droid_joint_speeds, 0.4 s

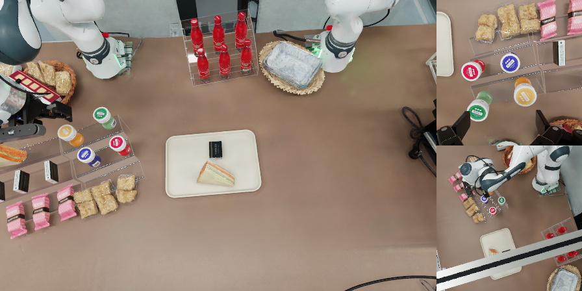R joints 0 -9 4 -119 3 100 -4, 462 39 351, -17 2 -99, 12 -99 -4, 89. Camera 859 542 1054, -38 -3 -92, 4 100 -5

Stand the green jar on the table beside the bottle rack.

[0.09, -0.11, 0.09, -0.26, 0.00, 0.08, -0.02, 0.00]
